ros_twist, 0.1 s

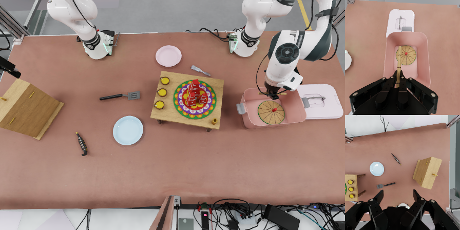R 515 -578 514, 0 3 -100, -12 -99 -3, 89. L 459 515 233, -5 32 -95, 99 11 -2, 12. Camera 869 35 1046, -34 -2 -94, 0 100 -2

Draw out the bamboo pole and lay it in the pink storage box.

right_twist: {linear: {x: 0.000, y: 0.000, z: 0.000}, angular: {x: 0.00, y: 0.00, z: 0.00}}
right_gripper: {position: 0.089}
left_twist: {linear: {x: -0.040, y: 0.089, z: -0.066}, angular: {x: 0.42, y: 0.04, z: -0.01}}
left_gripper: {position: 0.000}
